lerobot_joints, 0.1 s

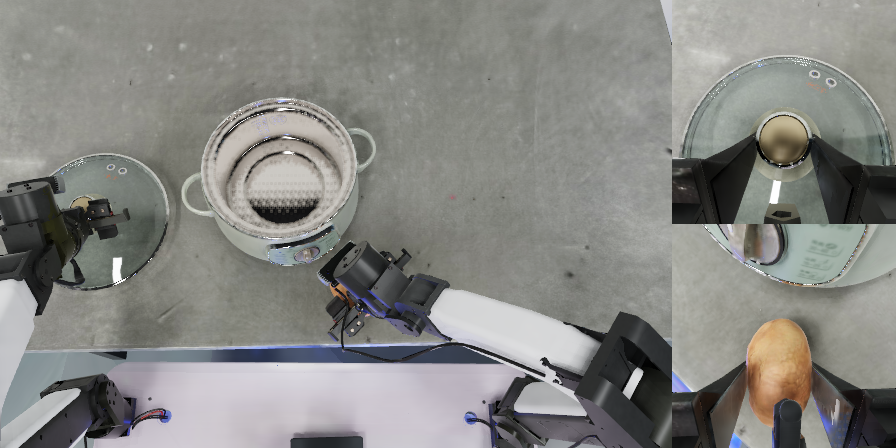R joints 54 83 38 -20 5 6, 191 -62 31, 28 30 -91, 72 -69 0, 53. L joints 9 65 32 -15 -2 -1, 301 360 87, 62 13 -78, 21 -98 0, 45. Camera -12 -36 913, 34 0 -94, 1 -100 0
{"right_j1.pos": 54.5, "right_j2.pos": 82.7, "right_j3.pos": 38.0, "right_j4.pos": -20.1, "right_j5.pos": 4.6, "right_j6.pos": 6.0, "right_grip.pos": 61, "left_j1.pos": 9.4, "left_j2.pos": 65.2, "left_j3.pos": 31.7, "left_j4.pos": -15.1, "left_j5.pos": -1.9, "left_j6.pos": -1.2, "left_grip.pos": 51}

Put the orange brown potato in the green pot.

{"right_j1.pos": 54.5, "right_j2.pos": 82.7, "right_j3.pos": 38.0, "right_j4.pos": -20.1, "right_j5.pos": 4.6, "right_j6.pos": 6.0, "right_grip.pos": 14, "left_j1.pos": 9.7, "left_j2.pos": 67.3, "left_j3.pos": 29.1, "left_j4.pos": -10.6, "left_j5.pos": -1.3, "left_j6.pos": -0.7, "left_grip.pos": 0}
